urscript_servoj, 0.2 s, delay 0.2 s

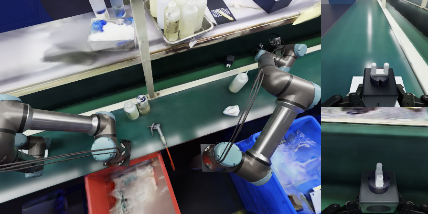R joints -118 -153 -56 -31 124 -224, 816 -726 34, 63 29 -72, 42 -91 0, 58. L joints 13 -130 -121 35 93 -182, -43 988 54, -24 77 -59, 95 30 0, 58. Camera -100 2 1018, 39 3 -92, 3 -100 -2
servoj([-2.0646, -2.6704, -0.9807, -0.5402, 2.1592, -3.9055]) # right
rq_move(85) # right
servoj([0.2352, -2.2757, -2.1125, 0.6113, 1.6300, -3.1820]) # left
rq_move(85) # left

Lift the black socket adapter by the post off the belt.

rq_move(203) # right
servoj([0.2352, -2.2684, -2.1137, 0.6056, 1.6301, -3.1817]) # left
rq_move(203) # left
